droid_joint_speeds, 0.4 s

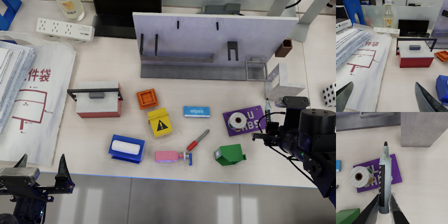R joints 6 82 49 -22 -5 6, 355 -257 83, 52 14 -84, 4 -99 -14, 17. L joints 0 3 1 -11 -3 -1, 238 311 117, 96 5 -26, 6 -100 1, 88. Camera 162 13 759, 31 1 -95, 5 -100 1

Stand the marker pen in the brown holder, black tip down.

[-0.32, -0.23, 0.27, -0.31, -0.46, 1.39, 0.98, 0.00, 0.00, 0.00, 0.00, 0.00, 0.00, 0.00]
